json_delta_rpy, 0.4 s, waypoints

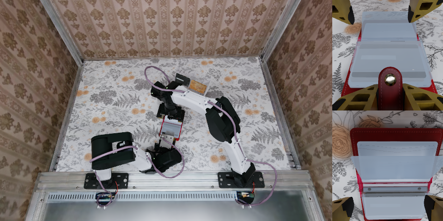R 292 4 56, 1 1 -100, -22 -98 -1, 76. L 199 18 18, 89 -20 -42, -24 -97 -3, 21. Camera -166 -1 954, 49 3 -87, 0 -100 -3

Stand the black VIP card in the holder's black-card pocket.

{"right": {"position": {"x": -11.2, "y": -5.5, "z": -11.3}, "rotation": {"roll": -1.1, "pitch": 1.0, "yaw": -0.4}}, "left": {"position": {"x": 0.0, "y": 0.1, "z": 0.2}, "rotation": {"roll": -0.5, "pitch": 0.1, "yaw": 0.3}, "grip": 0.00}}
